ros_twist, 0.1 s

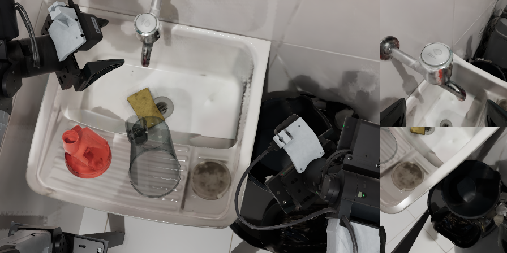R 243 -192 204, 25 32 -91, 76 -65 -1, 98. L 363 149 312, 50 -73 -47, -83 -55 -2, 70. Camera 111 -35 1073, 18 4 -98, 19 -98 0

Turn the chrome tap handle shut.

right_twist: {linear: {x: 0.000, y: 0.000, z: 0.000}, angular: {x: 0.00, y: 0.00, z: 0.00}}
right_gripper: {position: 0.098}
left_twist: {linear: {x: 0.002, y: 0.006, z: -0.005}, angular: {x: 0.00, y: 0.00, z: 0.00}}
left_gripper: {position: 0.070}
